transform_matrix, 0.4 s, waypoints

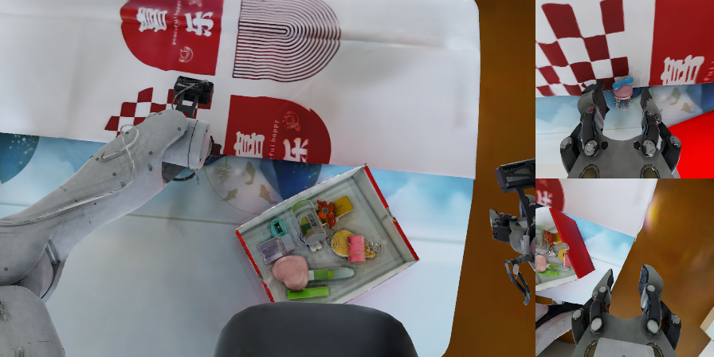R 377 -355 193, 48 15 -87, 29 -96 0, 46. L 485 192 27, 20 -2 -98, -11 -99 0, 57. Camera 189 32 1287, 19 2 -98, 8 -100 0
right matrix: 0.829 0.293 0.477 0.377 0.253 -0.956 0.146 -0.355 0.499 0.000 -0.867 0.193; gripper: 0.046
left matrix: 0.973 -0.113 0.202 0.485 -0.111 -0.994 -0.023 0.192 0.203 -0.001 -0.979 0.027; gripper: 0.057

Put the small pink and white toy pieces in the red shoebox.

right matrix: 0.828 0.294 0.477 0.378 0.255 -0.956 0.146 -0.354 0.499 0.000 -0.867 0.193
left matrix: 0.971 -0.118 0.207 0.485 -0.116 -0.993 -0.022 0.194 0.208 -0.003 -0.978 0.015; gripper: 0.017
